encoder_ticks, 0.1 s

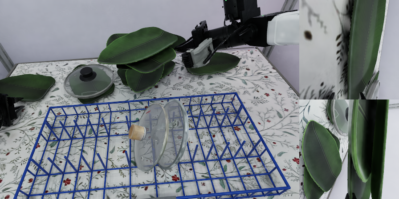R joints 17 127 103 -9 -43 -108, 530 -115 181, 38 83 -41, 27 33 91, 2. L joints 9 119 52 35 15 -80, 497 434 22, 84 -13 -53, 52 -8 85, 28. Camera 37 -11 486, 69 -1 -73, -6 -100 -3
2242,3495,3215,1942,1560,819,2,2146,3406,2636,2441,2214,1136,28

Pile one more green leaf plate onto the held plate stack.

2242,3495,3215,1942,1560,819,0,2138,3412,2658,2420,2203,1130,27
